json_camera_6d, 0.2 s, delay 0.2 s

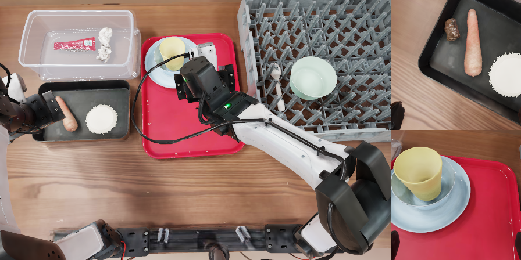R 16 -148 711, -13 -56 82, 98 -19 3, 96. L -376 -26 649, -19 -1 98, 87 -46 16, 96. Camera 783, 0 -30 -95
{"right": {"position": [0.016, -0.148, 0.711], "rotation": [-0.139, -0.809, -0.571, 0.981, -0.190, 0.029], "gripper": 0.096}, "left": {"position": [-0.376, -0.026, 0.649], "rotation": [-0.450, -0.888, -0.095, 0.873, -0.460, 0.161], "gripper": 0.096}}

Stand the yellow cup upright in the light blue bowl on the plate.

{"right": {"position": [0.015, -0.151, 0.698], "rotation": [-0.120, -0.794, -0.595, 0.983, -0.180, 0.042], "gripper": 0.096}, "left": {"position": [-0.376, -0.026, 0.649], "rotation": [-0.450, -0.888, -0.095, 0.873, -0.459, 0.162], "gripper": 0.097}}
